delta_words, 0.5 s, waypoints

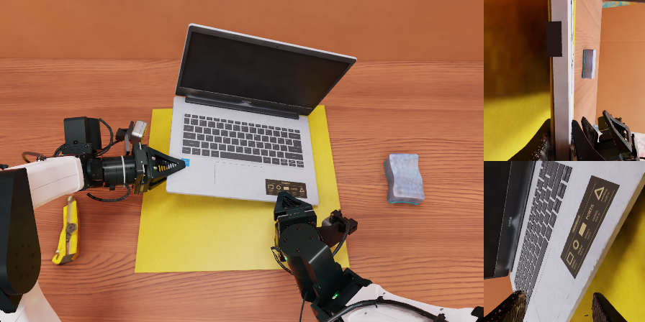R 76 666 253, -19 46 87, 7 89 -45, 42. L -134 660 338, 91 32 25, 32 -95 2, 13. Camera 753, -1 88 47, 100 1 0

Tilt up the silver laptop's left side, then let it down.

R right 65 up 16 away 14 tipnear 4 ccw 12 tipright 3 close 5 L right 6 up 42 away 2 tipaway 3 close 13
